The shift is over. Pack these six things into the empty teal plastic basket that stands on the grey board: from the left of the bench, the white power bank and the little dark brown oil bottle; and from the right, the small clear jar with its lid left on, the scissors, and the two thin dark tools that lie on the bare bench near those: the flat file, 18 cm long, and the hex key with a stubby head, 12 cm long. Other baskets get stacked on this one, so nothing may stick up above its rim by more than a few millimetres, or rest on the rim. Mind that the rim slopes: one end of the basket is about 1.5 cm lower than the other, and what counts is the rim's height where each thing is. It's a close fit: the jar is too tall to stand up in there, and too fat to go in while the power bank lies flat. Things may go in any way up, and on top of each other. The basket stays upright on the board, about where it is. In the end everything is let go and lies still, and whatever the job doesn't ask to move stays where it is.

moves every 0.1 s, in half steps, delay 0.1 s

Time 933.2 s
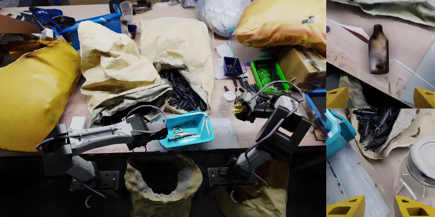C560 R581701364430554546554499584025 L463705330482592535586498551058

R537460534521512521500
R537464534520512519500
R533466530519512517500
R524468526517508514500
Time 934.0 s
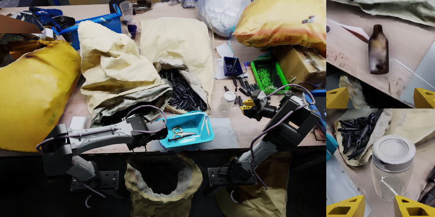C560 R589699368428541556562501578025 L463705330482592535586497551058

R521472521513508511500
R518472520512506509500
R513472518510504506500
R507472517511502503500
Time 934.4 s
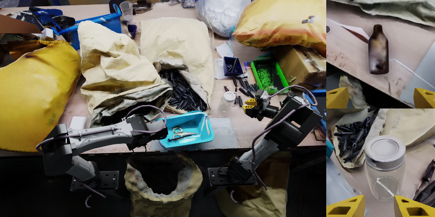C560 R591699369428538559564502577025 L463705330482592535586497551058

R506474515511502503500
R506474515509502504500
R506476515509502504500
R504480511508502502500
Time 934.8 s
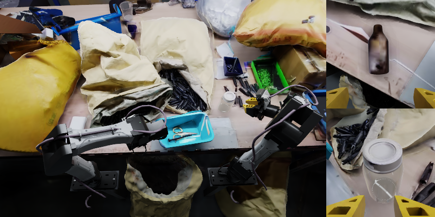C560 R592697370428536560564501577025 L463705330482592535586497551058

R501488506
R499494503
R501496502
hold
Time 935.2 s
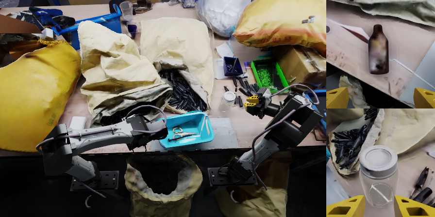C560 R592695371428534561565500576025 L463705330482592535586497551058

hold
hold
hold
R500500500499500498540 L496518505
R500500500499500498540 L491536509500498500500
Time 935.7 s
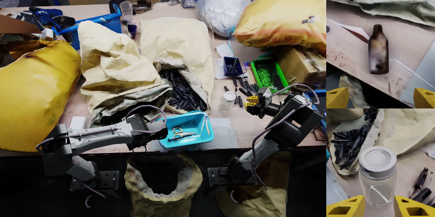C560 R592695371428534561565500576045 L464705331484592536586495551058

R499500498499500498540 L475562512
R500500500500500500530 L458578512494496510500
R500500500499500498519 L458566507493498513500
R500500500499500498505 L462556505494498510500
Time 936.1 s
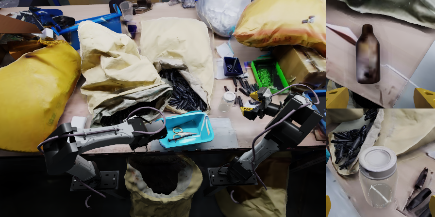C560 R592695371428534561565500576093 L464714334485592536585494552058

L466550505495500507500
L466546505496500509500
L466540501494500510500
L470536501494500510500
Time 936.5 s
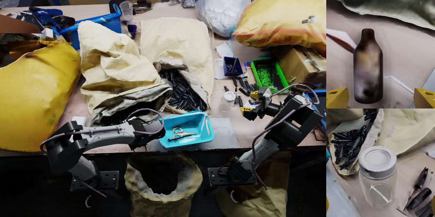C560 R592695371428534561565500576093 L462720335485592536585493552058

L470532501495500507500
L472532500495500507500
L471530498495500507500
L471530498495500507500
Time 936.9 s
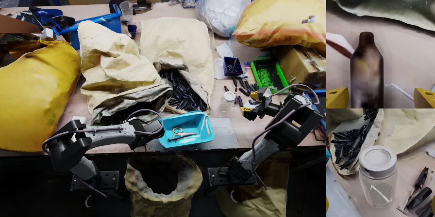C560 R592695371428534561565501576093 L462723337485592536585493552058

L471528498495500507500
L472522495495500507500
L474518494495500507500
L475516493495498507500
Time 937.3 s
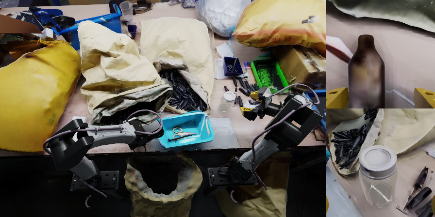C560 R592695371429535561565500576093 L461725337485592536585494552058

L475514493495498507500
L477514492495498507500
L478512494495498507500
L481510495497498506500
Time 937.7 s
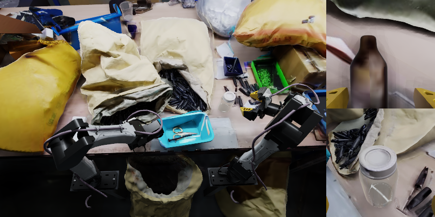C560 R592695371429535561565500576093 L460726337483592536585495552058

L485508494
L493504495
hold
hold
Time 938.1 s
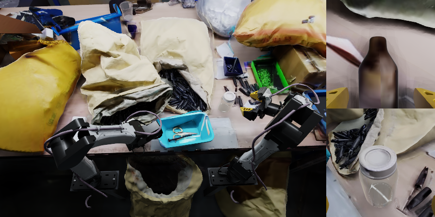C560 R592695371429535561565500576093 L459727337482592535585497553058

hold
L500500500500500500460
L500500500500500500460
L500500500500500500462
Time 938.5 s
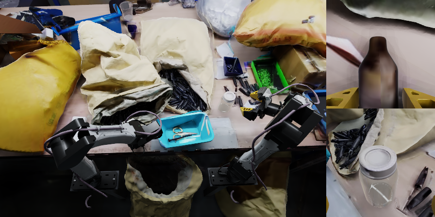C560 R592695371429535561565500576093 L459727337482592535585497553033

L500500500500500500468
L501500502500500500468
L501500502500500500468
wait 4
L503476501
L504452500
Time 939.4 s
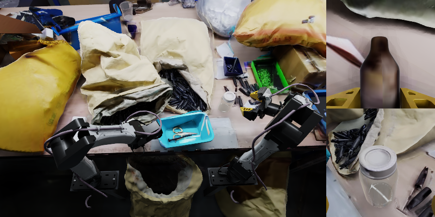C560 R592695371429535561565500576093 L458726336480592534585499553033

L530420497503506494490
L565392498507510484490
L597384496511516478490
L616392495510520476490
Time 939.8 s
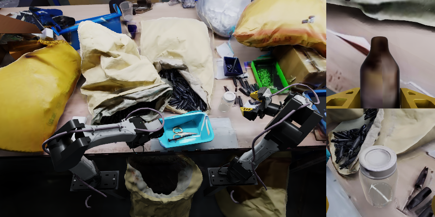C560 R592695371429535561565500576093 L461715334479592532587503549033

L615418500508518477490
L605442508505514484490
L593460510501514490490
L592466513501514490490
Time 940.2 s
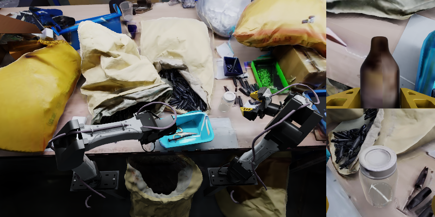C560 R592695371429535561565500576093 L479705336489593536591495541033

L597466514503516489490
L596468515503518489490
L596470515502518492490
L596470515502518492490
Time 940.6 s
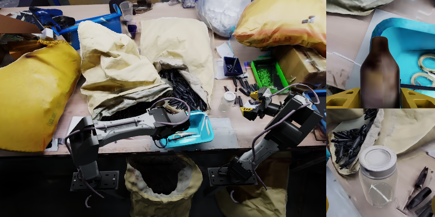C560 R592695371429535561565500576093 L491703339494593537593492535033

L596470515502518492490
L596472515501518490490
L596472515501518490490
L593472514501518490490
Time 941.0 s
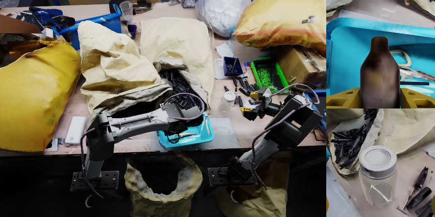C560 R592695371429535561565500576093 L505701344498593537595490529033

L586472509502518492490
L577474507502516492490
L566474504502514492490
L557476503502512492490
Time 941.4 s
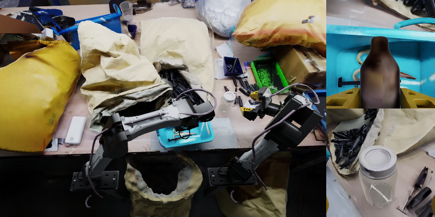C560 R592695371429535561565500576093 L516700347502593537597489523033

L540478498503510494490
L535480497503510494490
L534480495503508494490
L535480497503508494490
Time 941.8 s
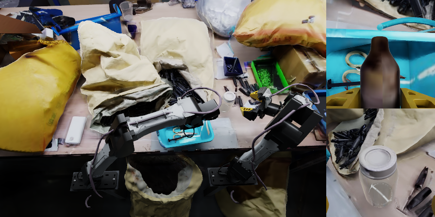C560 R592695371429535561565500576093 L521699348504593537597488520033

L535480497502508495490
L532480496502508495490
L533480498502508492490
L532480496502508492490
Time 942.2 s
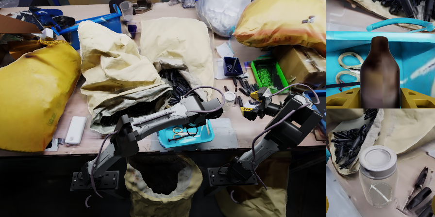C560 R592695371429535561565500576093 L524699349505593537598488518033

L524480493502506495490
L518482492502504495490
L516484491502504495490
L516484491503504494490
